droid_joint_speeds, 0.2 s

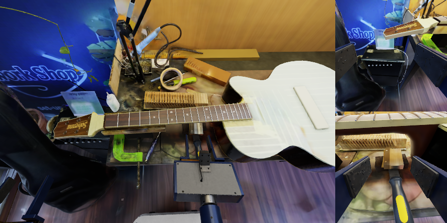R joints -88 106 43 -91 -61 62 57, 494 -51 67, 91 -6 -42, -6 -100 0, 62. L joints -43 -90 108 -145 32 34 -20, 385 396 110, 92 1 -38, 1 -100 0, 86. Camera 365 56 535, 45 -3 -89, -3 -100 2

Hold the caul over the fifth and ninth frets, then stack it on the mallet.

[-0.32, 0.01, -0.35, -0.46, -0.20, 0.34, -0.14, 0.30, 0.00, 0.00, 0.00, 0.00, 0.00, 0.00, 0.00, 0.00]
